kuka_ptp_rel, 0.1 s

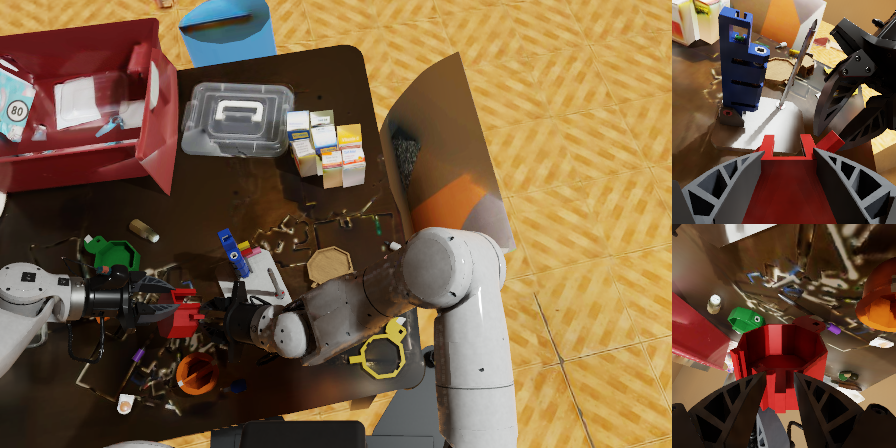R joints 13 -92 -47 -108 -95 10 27, 296 233 163, 22 81 -54, -95 5 -31, 23. L joints -69 -9 103 -94 -70 -1 -59, 329 298 175, 16 -78 -61, -86 -41 29, 48. Camera 69 -40 1194, 38 2 -92, 1 -100 -1

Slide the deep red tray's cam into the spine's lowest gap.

R: PTP_REL {A1 -0.21, A2 -0.23, A3 0.03, A4 0.38, A5 0.06, A6 -0.03, A7 -0.05}
R: GRIP(23.6)
L: GRIP(5.3)
